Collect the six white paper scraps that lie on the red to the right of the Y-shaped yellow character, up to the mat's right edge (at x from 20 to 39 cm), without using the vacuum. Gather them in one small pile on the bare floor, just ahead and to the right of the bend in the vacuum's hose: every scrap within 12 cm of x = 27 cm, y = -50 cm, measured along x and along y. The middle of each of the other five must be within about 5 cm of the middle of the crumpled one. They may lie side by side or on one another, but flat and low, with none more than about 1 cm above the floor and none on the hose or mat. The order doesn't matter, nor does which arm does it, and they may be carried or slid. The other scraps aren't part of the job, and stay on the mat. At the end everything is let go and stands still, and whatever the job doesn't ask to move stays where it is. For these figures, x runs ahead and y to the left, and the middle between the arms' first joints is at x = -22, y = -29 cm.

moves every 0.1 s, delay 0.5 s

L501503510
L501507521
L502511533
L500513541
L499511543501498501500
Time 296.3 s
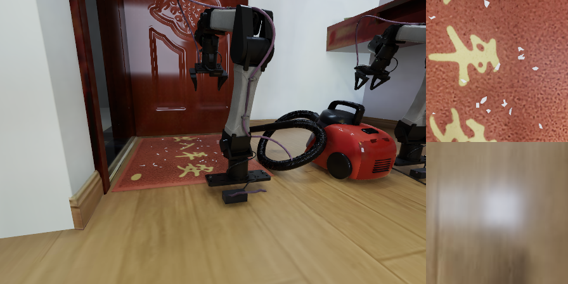C514 R684498508488588546597500524090 L493498467492587548598499519090

L498508544501498502500
L498504546502498503500
L498502545503498503500
L498504545503498502500
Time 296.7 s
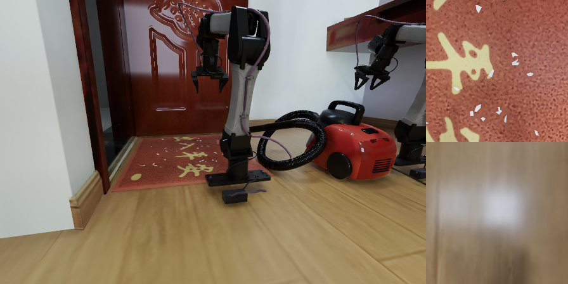C514 R684498508488588546597500524090 L495501474495588547599498516090

L498505544503498502500
L498505544502498502500
L499506545502498501500
L499506543
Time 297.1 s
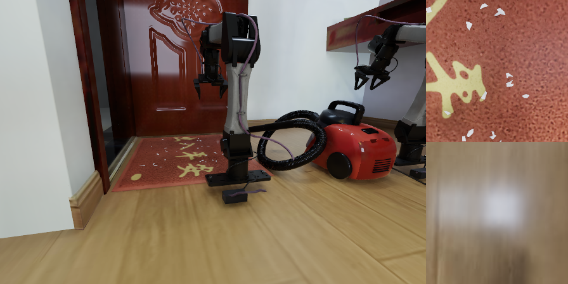C514 R684498508488588546597500524090 L496507487495590544599498515090

L499506539
L499503529
L499501524502499501500
L499499521
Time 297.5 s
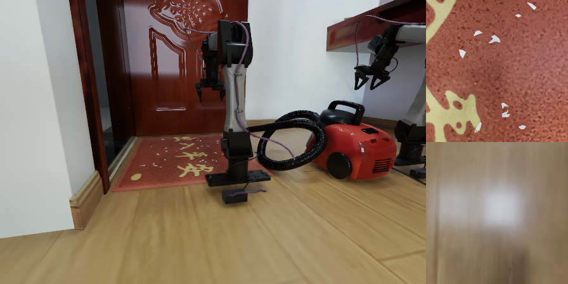C514 R684498508488588546597500524090 L497511501495590544599499514090

L499499520
L499501517
L499502513
L498500510
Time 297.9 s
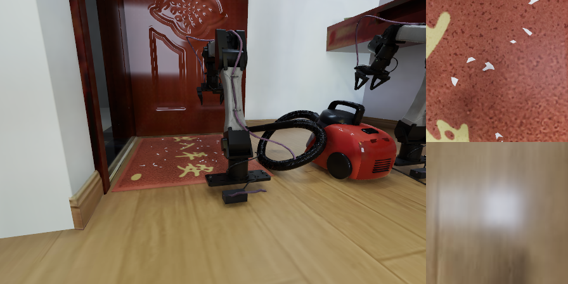C514 R684498508488588546597500524090 L497515513495590544599498515090

L498499510
L499499510
L499501510
L499501509
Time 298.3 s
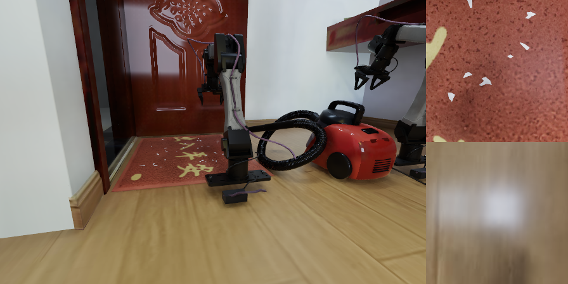C514 R684498508488588546597500524090 L497516518495589545599498514090

L499501507
L499499504
L499498502
L498498501
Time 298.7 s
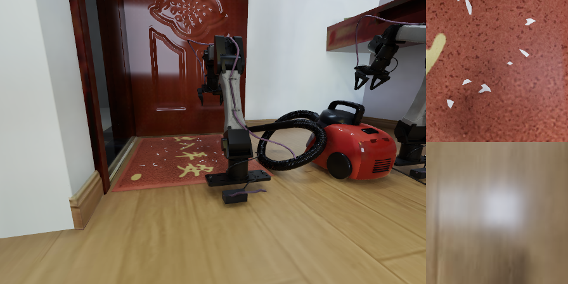C514 R684498508488588546597500524090 L497516520495589546599499514090

L498499501
hold
hold
hold
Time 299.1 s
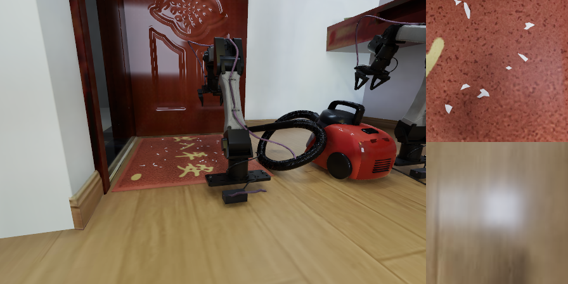C514 R684498508488588546597500524090 L498517522495589546599499514090

hold
hold
hold
hold
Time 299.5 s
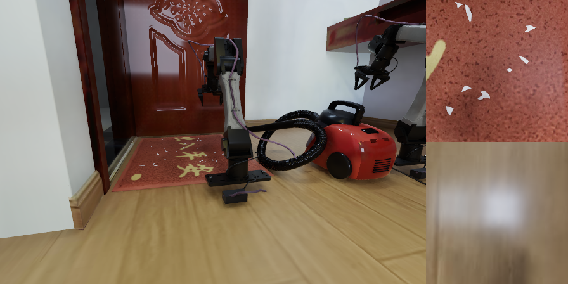C514 R684498508488588546597500524090 L497516522494588546599499515090

hold
L495507498498499500500
L489514496496498500500
L482526492492496499500
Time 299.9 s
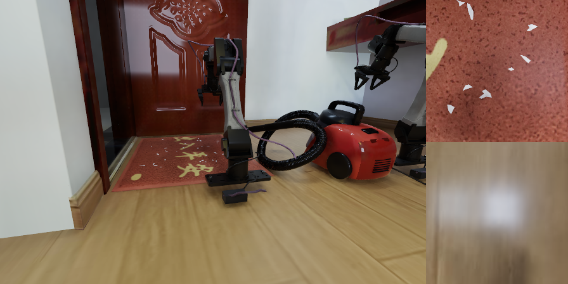C514 R684498508488588546597500524090 L497516522493589545599499515090

L477536488489495498500
L476537486488494498500
L478542483486494497460
L481544483485493496460
L481548482484493496460
L485539484487494496475
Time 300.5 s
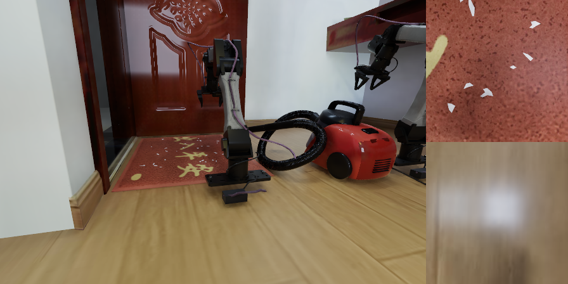C514 R684498508488588546597500524090 L496519522493590543599499517090

L486538485487494496484
L486538485488493496500
L484544485486492495500
L486535488489493496500
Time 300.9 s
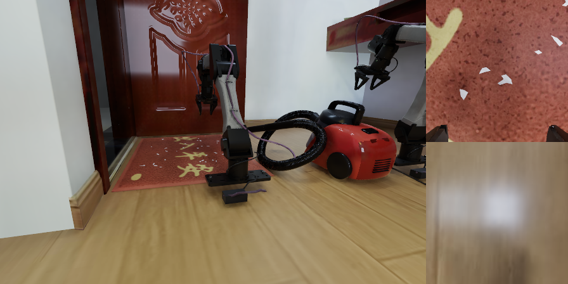C514 R684498508488588546597500524090 L489530519493595532597499523046

L488532490491494497500
L490526492493495497500
L490525494494495498500
L491520494495496498500
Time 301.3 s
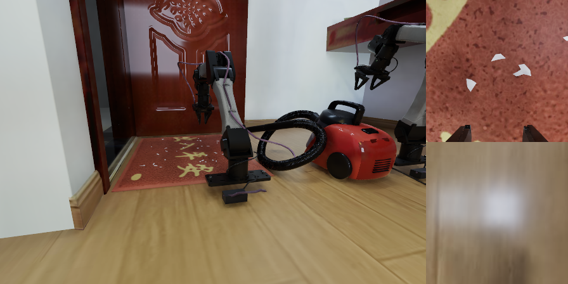C514 R684498508488588546597500524090 L484544517495598519596499529026

L492518495496497498500
L493514497497498499500
L493514499498498499500
L493514498498498499500
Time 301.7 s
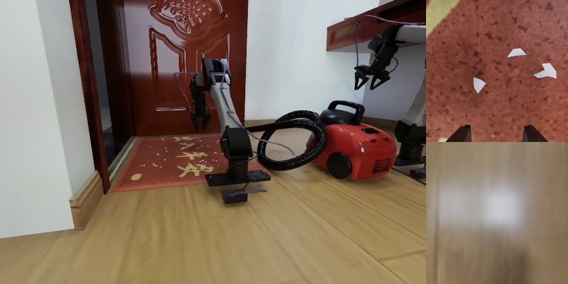C514 R684498508488588546597500524090 L482554516497599510594499534026

L493513498498498499500
L493511499
L494511499
L494508499
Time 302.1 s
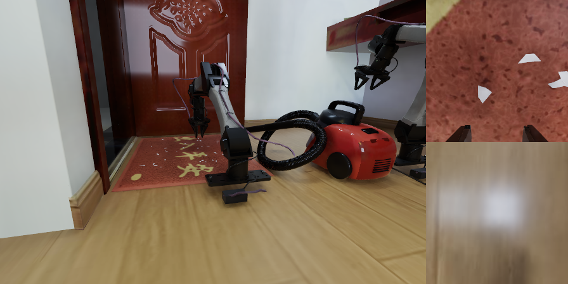C514 R684498508488588546597500524090 L481558515498600507594499535026

L495507498
L495508498
L495507497
L495506496
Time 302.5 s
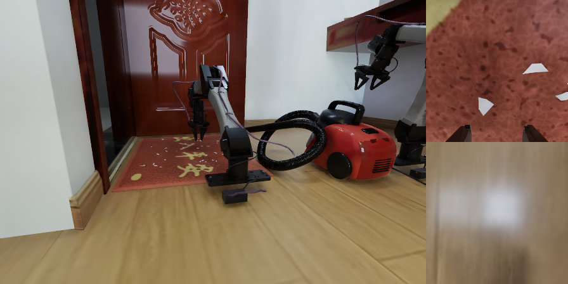C514 R684498508488588546597500524090 L480562516499600505593499535026

L495505496
L496504496
L496504495
L496504496
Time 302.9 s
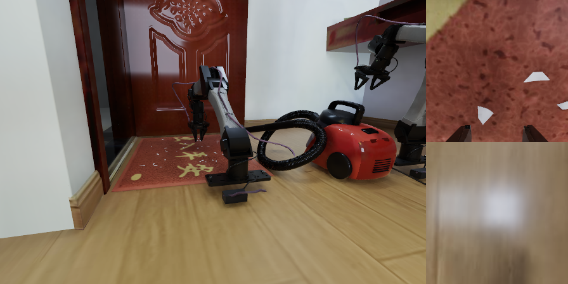C514 R684498508488588546597500524090 L480563516499600506593499535026

L498503497
L500503497
L502502498
L502501498
L502501498
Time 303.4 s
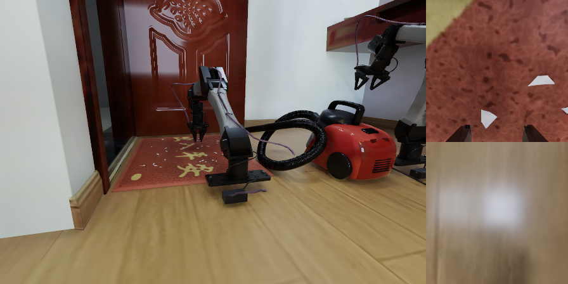C514 R684498508488588546597500524090 L479564516499600506593499536026

L502501498
L502500499
hold
hold
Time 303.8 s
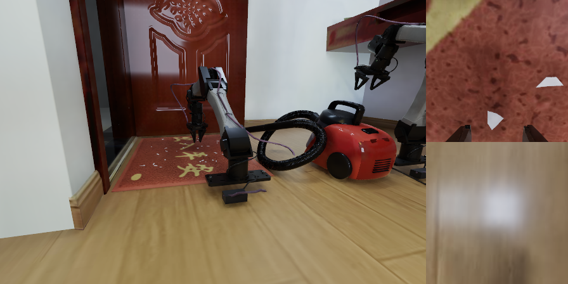C514 R684498508488588546597500524090 L478564516499600505593499537026

hold
L502504497498500499500
L502508494497500499500
L502514493495500498500
L502517492495500498500
L502517494495500498500
L501512495496500499500
L501510496497500499500
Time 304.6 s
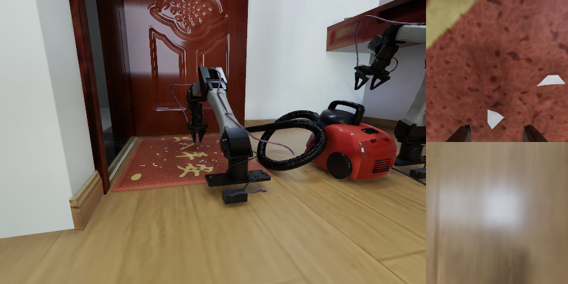C514 R684498508488588546597500524090 L479565515499600505593499537026

L501509496497500499500
L501507497
L501510496497500499500
L501511496497500499500
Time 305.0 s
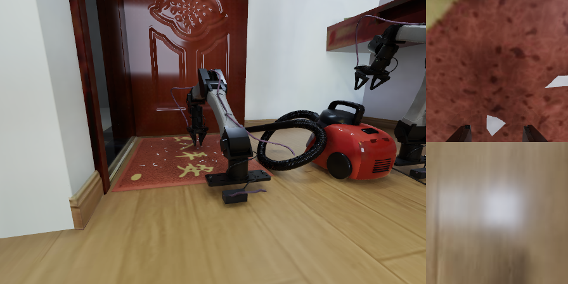C514 R684498508488588546597500524090 L479569513500600501593499537026

L501510496497500499500
L501508497
L501508496
L501508497
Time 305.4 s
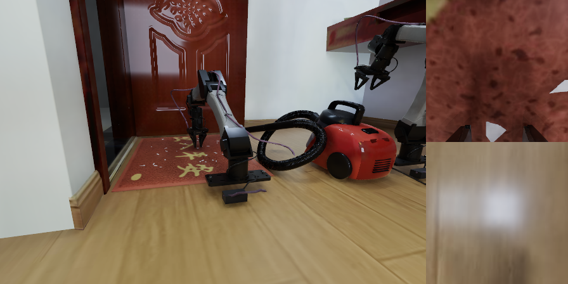C514 R684498508488588546597500524090 L479571513501600499593500537026

L501508497
L501508496
L501508497
L501507497
L501507497
L501507497498500499483
L501507497498500499483
L498507496497500500490
L497507495497499501500
L497506495497499501500
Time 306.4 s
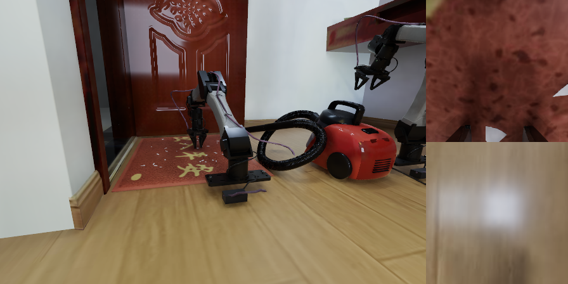C514 R684498508488588546597500524090 L479572513501600499593500537026

L497506495
L497499495
L497492495
L497476496
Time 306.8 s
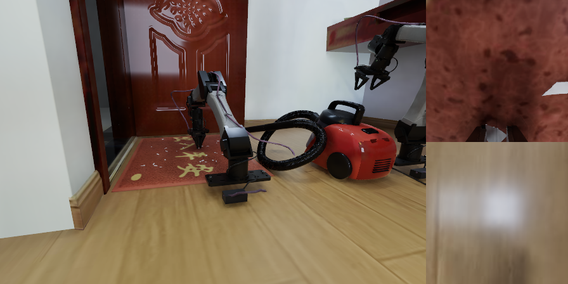C514 R684498508488588546597500524090 L480572513503600499593498537010

L497461496
L497462497
L497469498
L498481496
L498484497
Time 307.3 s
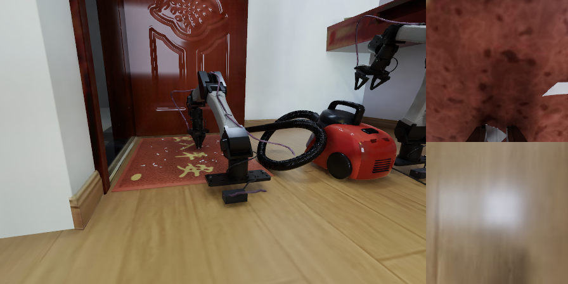C514 R684498508488588546597500524090 L480571513503600497593498537010

L497484500
L496484502503500502500
L496485503503500502500
L497485504503500502500
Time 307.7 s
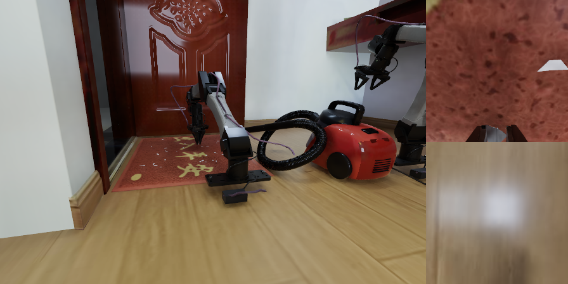C514 R684498508488588546597500524090 L480566513503600495593499537010

L497486504503500501500
L499489503
L500492501
L500494501
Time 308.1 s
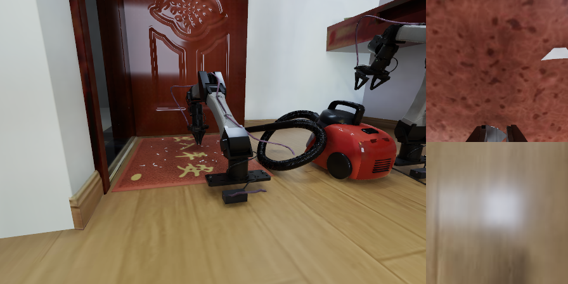C514 R684498508488588546597500524090 L480566511503600493593499537010

L500495501
hold
hold
hold
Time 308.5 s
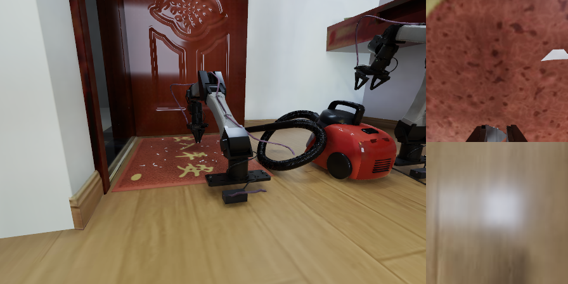C514 R684498508488588546597500524090 L480563512502600495593500538010

hold
L500492497502498500500
L500483494503497501500
L510470496507500502500
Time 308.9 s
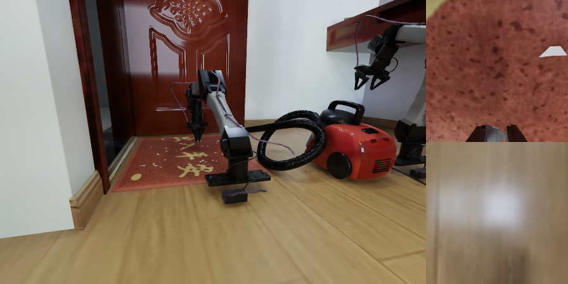C514 R684498508488588546597500524090 L479562512502600496593500538010

L519461501510503504500
L530466509511507504500
L538475517512511504500
L541485520511512504500
L541494521510513503500
L539495523510513503500
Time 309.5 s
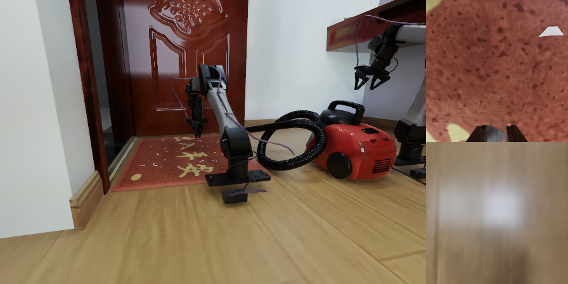C514 R684498508488588546597500524090 L480553509500600500592500538010

L537494524511514503500
L538495525511515503500
L540496525512516503500
L539497525511515502500
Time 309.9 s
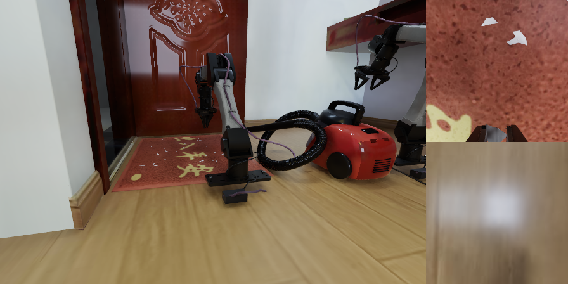C514 R684498508488588546597500524090 L491544513498599511596499529010

L540498525511516501500
L542499527512516501500
L540499526512516500500
L543500526512516500500
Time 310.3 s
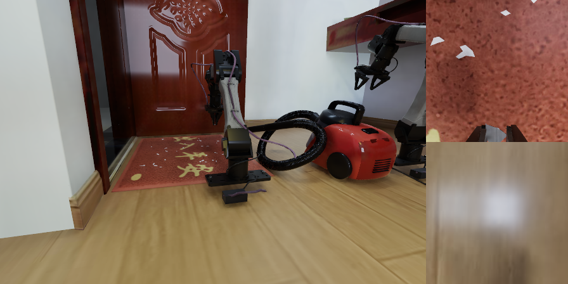C514 R684498508488588546597500524090 L505540519498598521599499514010

L545500527512517499500
L543501525512517498500
L545504526512518498500
L547507526511518497500
